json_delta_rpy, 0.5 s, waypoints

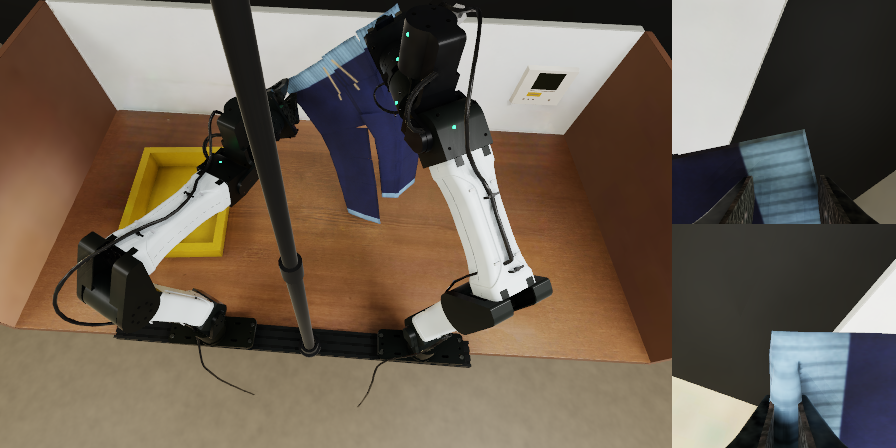R 366 -90 589, 97 24 -4, 8 -46 -89, 11. L 413 87 415, 97 -24 1, 9 42 90, 35. Camera -192 -47 912, 51 2 -86, 7 -100 2

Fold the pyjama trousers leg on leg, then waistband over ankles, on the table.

{"right": {"position": {"x": 0.1, "y": 0.0, "z": -0.2}, "rotation": {"roll": -0.2, "pitch": 0.0, "yaw": 0.0}, "grip": 0.00}, "left": {"position": {"x": -0.5, "y": -1.2, "z": 5.6}, "rotation": {"roll": -0.9, "pitch": -0.8, "yaw": -0.7}, "grip": 0.35}}
